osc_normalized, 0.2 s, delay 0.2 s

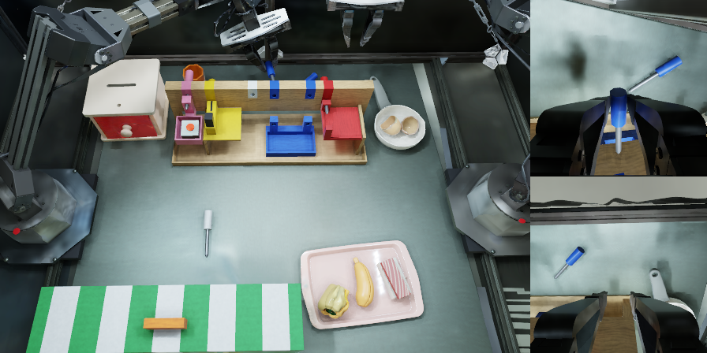R 355 -190 139, -12 1 -99, -3 -100 -1, 24. L 342 2 83, -8 -32 -94, 19 -93 30, 15. Camera -289 26 770, 44 -1 -90, -2 -100 1

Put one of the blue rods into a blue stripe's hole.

[0.000, 0.000, 0.000, 0.000, 0.000, 0.000, 0.27, 0.061, -0.020, 0.016, -0.275, -0.081, -0.081, 1.00]
